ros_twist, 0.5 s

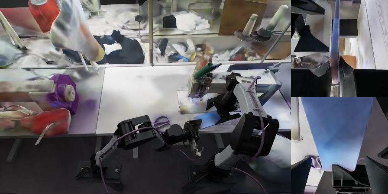R 257 -295 131, -2 4 -100, -93 -36 0, 87. L 233 -233 101, 35 -94 -2, 0 2 -100, 9. Camera -162 23 889, 57 4 -82, 4 -100 -2

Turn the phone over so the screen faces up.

right_twist: {linear: {x: -0.003, y: 0.001, z: 0.014}, angular: {x: -0.52, y: -0.17, z: 0.00}}
right_gripper: {position: 0.087}
left_twist: {linear: {x: 0.000, y: 0.000, z: -0.001}, angular: {x: -0.26, y: 0.71, z: -0.01}}
left_gripper: {position: 0.000}
